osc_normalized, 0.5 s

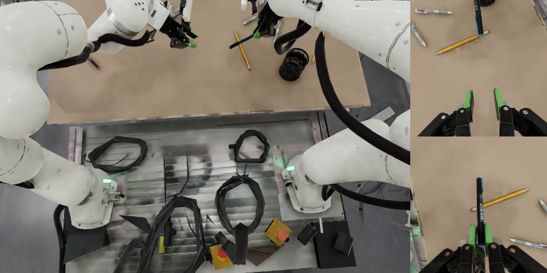R 417 -222 187, 1 28 -96, 100 -7 -1, 9. L 443 -11 128, -8 -66 -75, -99 14 -2, 28. Camera -153 -11 971, 28 -2 -96, -7 -100 0

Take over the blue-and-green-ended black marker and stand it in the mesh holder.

[-0.102, -0.396, 0.195, -0.308, 0.043, -0.075, 1.00, 0.054, 0.442, -0.088, 0.084, -0.037, -0.158, 0.31]
